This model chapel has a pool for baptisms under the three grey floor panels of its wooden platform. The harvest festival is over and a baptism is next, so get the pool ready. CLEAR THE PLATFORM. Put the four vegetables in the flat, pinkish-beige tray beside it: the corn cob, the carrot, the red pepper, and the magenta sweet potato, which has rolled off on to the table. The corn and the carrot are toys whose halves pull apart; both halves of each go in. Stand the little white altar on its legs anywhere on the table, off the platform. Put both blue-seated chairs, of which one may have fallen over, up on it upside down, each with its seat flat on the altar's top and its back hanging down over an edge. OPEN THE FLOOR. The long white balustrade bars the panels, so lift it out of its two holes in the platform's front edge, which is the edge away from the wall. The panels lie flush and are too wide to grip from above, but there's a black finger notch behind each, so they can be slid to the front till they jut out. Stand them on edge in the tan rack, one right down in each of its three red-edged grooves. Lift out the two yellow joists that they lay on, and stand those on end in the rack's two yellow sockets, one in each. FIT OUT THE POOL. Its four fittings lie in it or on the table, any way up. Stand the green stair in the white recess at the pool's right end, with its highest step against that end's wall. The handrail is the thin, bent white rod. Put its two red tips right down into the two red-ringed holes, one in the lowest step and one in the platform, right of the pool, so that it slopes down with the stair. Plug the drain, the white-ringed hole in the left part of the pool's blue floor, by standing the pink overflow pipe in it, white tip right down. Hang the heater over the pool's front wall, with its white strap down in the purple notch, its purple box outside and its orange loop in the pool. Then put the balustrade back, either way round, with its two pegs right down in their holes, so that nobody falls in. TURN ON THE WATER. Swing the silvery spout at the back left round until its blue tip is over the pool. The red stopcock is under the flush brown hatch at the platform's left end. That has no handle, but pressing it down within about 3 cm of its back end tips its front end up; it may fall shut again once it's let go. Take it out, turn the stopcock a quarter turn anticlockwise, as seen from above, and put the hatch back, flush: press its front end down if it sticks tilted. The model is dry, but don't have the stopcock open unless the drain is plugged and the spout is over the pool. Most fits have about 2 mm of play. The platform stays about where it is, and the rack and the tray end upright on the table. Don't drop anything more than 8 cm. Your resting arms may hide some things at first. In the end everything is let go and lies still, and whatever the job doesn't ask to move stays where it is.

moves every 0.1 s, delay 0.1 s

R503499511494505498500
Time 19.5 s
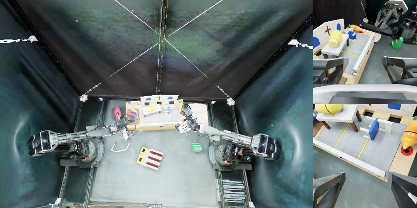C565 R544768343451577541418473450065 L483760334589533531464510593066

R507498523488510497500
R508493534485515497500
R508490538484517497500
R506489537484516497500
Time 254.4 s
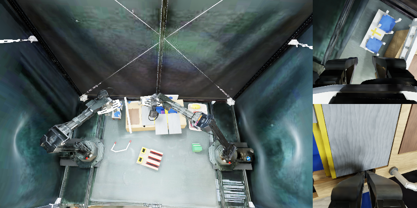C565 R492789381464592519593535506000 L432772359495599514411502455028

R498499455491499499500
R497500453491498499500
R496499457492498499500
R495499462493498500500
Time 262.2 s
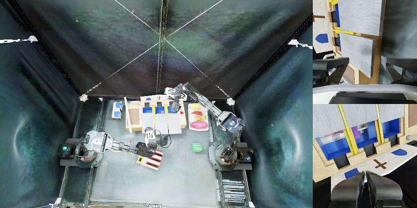C565 R530761381468594513591534479000 L497785333497566575494425566065

L498511510
L497512510
L497512508
L498510506
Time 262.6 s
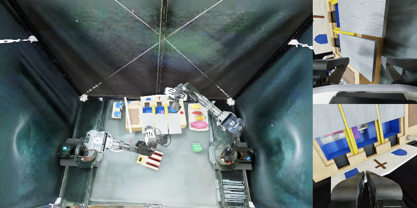C565 R530761381468594513591534479000 L497786335497566575494425566065

L498508504
L498508503
L498508503
L499507503
L498508503
L499507503
L498508503
L498508503
L498507503
L498507503
L498507503
L499505503
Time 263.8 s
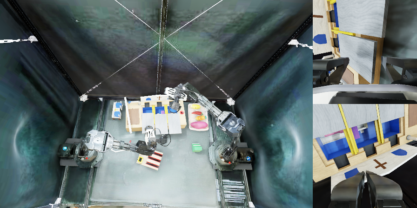C565 R530761381468594513591534479000 L497787336497566575494425566065

L499505503
L499505503
L499504502
L499504502
L499503501
L499503501
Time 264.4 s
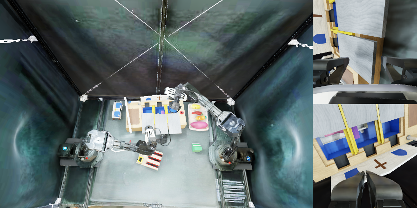C565 R530761381468594513591534479000 L496788336496566575494425566065

L499503501
L499503501
L500503501
L499502501
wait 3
L500500501500501501479
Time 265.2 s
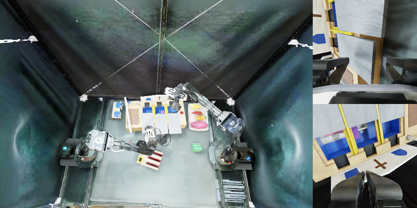C565 R530761381468594513591534479000 L496788336496566575495425566065

L500499503500501501479
L500493503500500500483
L499488502500500500494
L500483501500500500493
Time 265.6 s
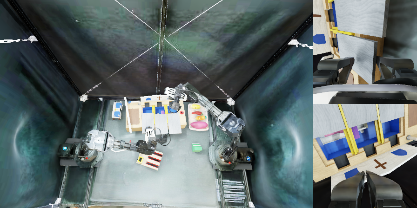C565 R530761381468594513591534479000 L496788337495566575496425566042

L501479501500500499495
L502476500500500498493
L504475500500500497495
L504475502500500497494
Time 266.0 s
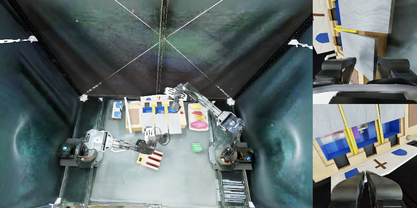C565 R530761381468594513591534479000 L495785337494566575498425566034

L504475503500500497500
L503476505500500497494
L502476506499499497500
L502475506500500497494
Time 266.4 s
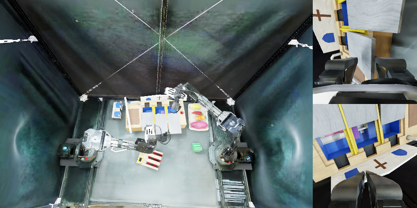C565 R530761381468594513591534479000 L495780338494566575498425566027

L503475506500500497500
L503476506500500497495
L503477507500500497500
L502478508500500497500
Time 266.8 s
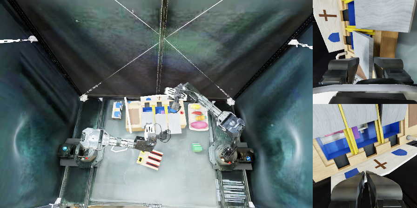C565 R530761381468594513591534479000 L495775340494566575498425566021

L502479508500500497500
L502479508500500497495
L502479508500499497495
L502483504500500497493
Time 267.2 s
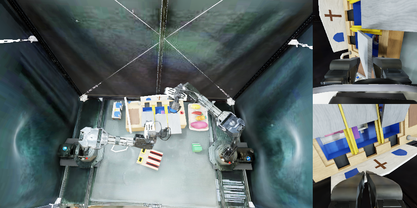C565 R530761381468594513591534479000 L495771343494566575498425566018

L502489501500500497495
L503491499500500497486
L503491499500500497488
L503491499500500497493
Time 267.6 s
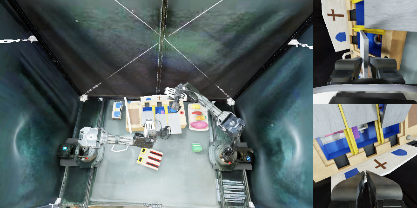C565 R530761381468594513591534479000 L495770343494566575497425566009

L503491499500500497493
L503491499500500497493
L503469499
L503446499
L504434488496502497493
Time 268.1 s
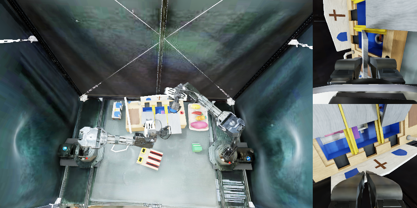C565 R530761381468594513591534479000 L495766343493566575498425566008

L504433478492504497494
L506453466487506498494
L507470456485507498494
L506483461487506498494
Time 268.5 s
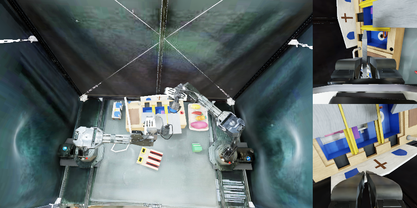C565 R530761381468594513591534479000 L496750337495573568501432573008

L506487460486507499494
L506489458485507499494
L506490463487507498494
L507492461486507499494
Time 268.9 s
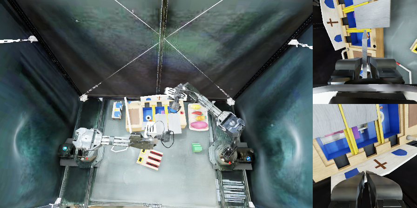C565 R530761381468594513591534479000 L497748324497583555506445583008

L507492457485508499494
L506493462487507499494
L507497460486508500494
L508497457484508500494
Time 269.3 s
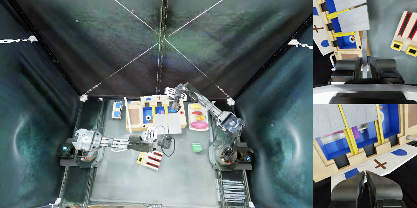C565 R530761381468594513591534479000 L499747312500591541512459591008

L507497462486507500494
L507497460486508500494
L507497456485509501494
L507497461487508500494
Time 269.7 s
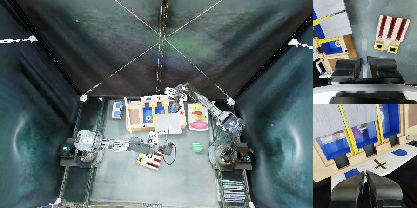C565 R530761381468594513591534479000 L500747300501597525518475595008

L506498459486508500494
L507499456484509500494
L506499461486508500494
L505508467489507500494
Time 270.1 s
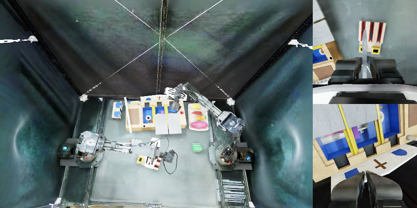C565 R530761381468594513591534479000 L502748288500600509525491596008

L504515474492506500494
L503518478493505499494
L502516482494504500494
L501513487496503499494
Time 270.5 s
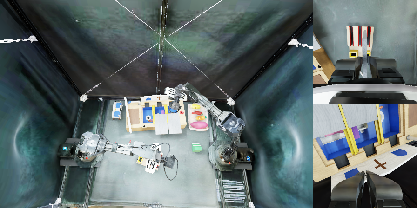C565 R530761381468594513591534479000 L503754281500600500529500596008

L500511491498503499494
L500509493498503499494
L500506493498503499494
L500504494499503498494
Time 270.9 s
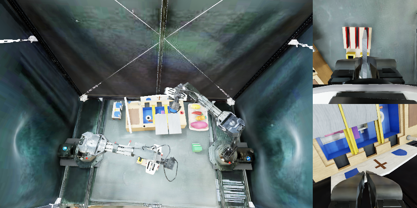C565 R530761381468594513591534479000 L503759280499600499529502596008

L500503495499502498494
L500503494498502498494
L500501494498502498494
L500497495499502498494
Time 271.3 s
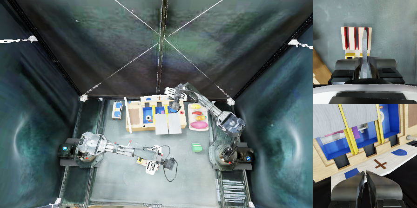C565 R530761381468594513591534479000 L503763279498600499530502596008

L500494495499502498494
L500493495499502498494
L500493494498502498494
L500493494498502498494
L500493495499502498494
L500493495499502498494
L500493494499502498494
L500493495498502498494
L500493494498502498494
L500493494499502498494
L500493495499502498494
L500493495498502498494
L500493495498502498494
L500493494499502498494
L500493495499502498494
L500493495499502498494
L500493495498502498494
L500493495498502498494
L500493494499502498494
L500493495499502498494
L500493495499502498494
L500493494498502498494
L500493495498502498494
L500493494499502498494
L500493495499502498494
L500493495499502498494
L500493495498502498494
L500493495498502498494
L500493494499502498494
L500493494499502498494
L500493494498502498494
L500493495498502498494
L500493494499502498494
L500493495499502498494
L500493495499502498494
L500498494498502498494
L500501493498502498494
L500505493499502498494
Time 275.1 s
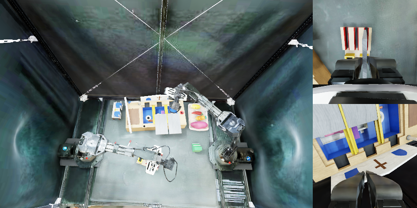C565 R530761381468594513591534479000 L503764279498600499530502596008

L500506494499502498494
L500507493499502498494
L500508494499502498494
L500510494498502498494
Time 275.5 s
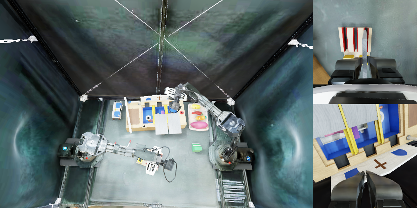C565 R530761381468594513591534479000 L503768279498600499530502595008

L500510495
L501508496
L501503496
L501502496
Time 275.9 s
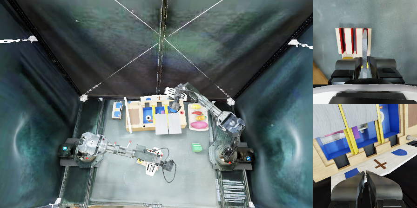C565 R530761381468594513591534479000 L503773279499600499530502595008

L501503496
L501504496
L501504496
L501504496
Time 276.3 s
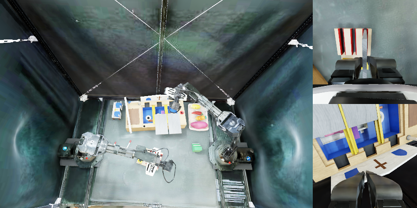C565 R530761381468594513591534479000 L503775279499600499530502595008

L501503496
L500503496
L500502496
L500502496
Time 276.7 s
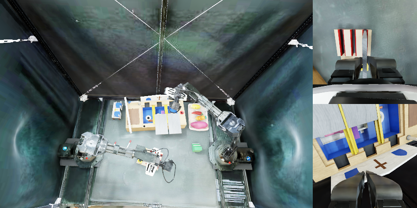C565 R530761381468594513591534479000 L503776278500600498530502595008

L500502496
L500502496
L500502496
L500502496
L500502496
L500502497
L500502497
L500502497
L499502497
L500502497
L500503497499501500518
L500502497499501500518
L500501497500501500514
L500499498
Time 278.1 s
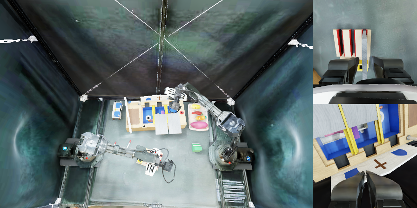C565 R530761381468594513591534479000 L503777278500600498531502595023

L500498497
L500498498
L500498498
L500479498
L500459498
L507458510506498498507
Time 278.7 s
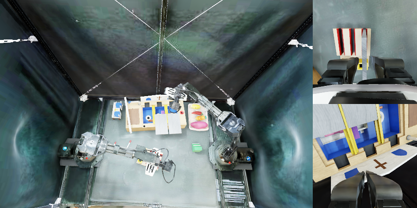C565 R530761381468594513591534479000 L502774278499600498531502595024

L512465523512495496507
L515481534517492496513
L517493538520491496509
L512496526514494497505
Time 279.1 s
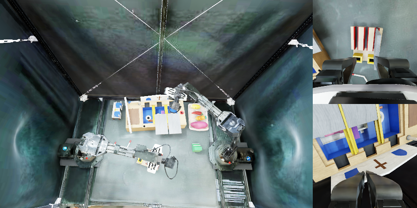C565 R530761381468594513591534479000 L506766286500599513526487596036

L513496528514494496509
L515497533516492496509
L512497527513493496506
L512497530514493496510
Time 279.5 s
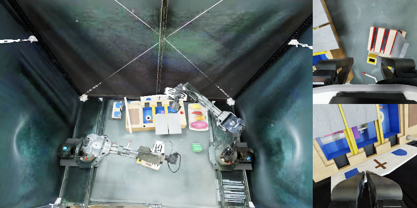C565 R530761381468594513591534479000 L509766296501595531519469593046

L514497536517492496509
L512496528513493496505
L512495531514492496509
L515495535517491496509
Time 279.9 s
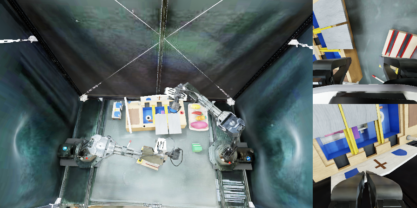C565 R530761381468594513591534479000 L513767305501588547512454588057

L512495528513493496505
L511496532514493496500
L513496536517492495500
L511495529513493496500
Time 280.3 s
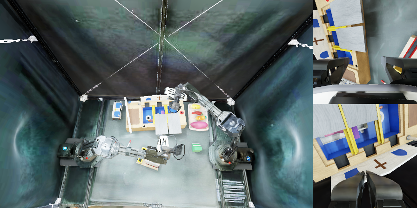C565 R530761381468594513591534479000 L516768314498579561505439579063

L510502526512493496500
L509508524511494496500
L509510524511494496500
L506504517507496496500
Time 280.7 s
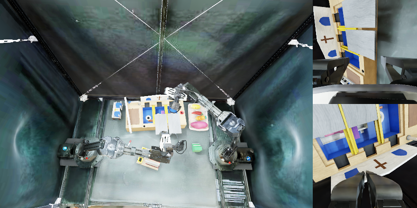C565 R530761381468594513591534479000 L519772322495570572499428570063

L504503510504498497500
L503504505502499497500
L502508503
L501507503
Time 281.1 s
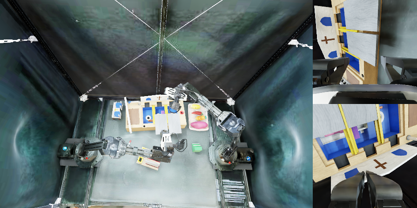C565 R530761381468594513591534479000 L521776325495567574497426567063

L500505503
L500504503
L500504503
L500505503
